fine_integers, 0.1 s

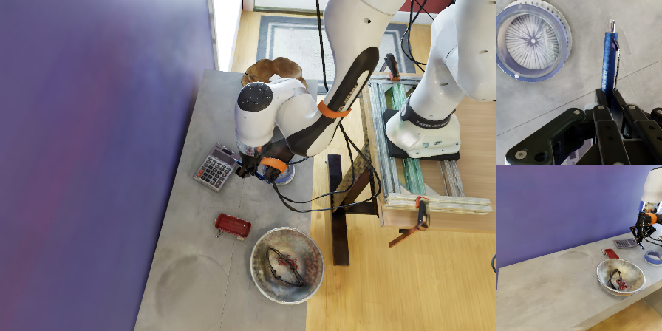R 485 179 101, 0 -2 -100, 53 85 -2, 11. Camera 470 595 937, 3 -46 -89, -100 -7 0
48453,17870,10135,8652,30166,-353,1131

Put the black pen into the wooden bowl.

48474,18301,10021,8442,30325,-5,0
